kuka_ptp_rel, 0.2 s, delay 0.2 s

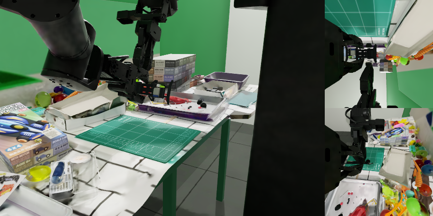R joints -56 -31 81 -90 -129 54 -44, 295 12 163, -17 38 -91, 39 -82 -42, 23. L joints 17 35 -25 -99 93 32 -6, 261 17 114, 39 -82 -42, 18 -38 91, 42. Camera -387 486 307, 73 -61 -30, -64 -77 0

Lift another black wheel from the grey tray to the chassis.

R: PTP_REL {A1 0.17, A2 0.27, A3 0.10, A4 0.32, A5 0.43, A6 -0.11, A7 0.30}
R: GRIP(0.0)
L: GRIP(0.0)
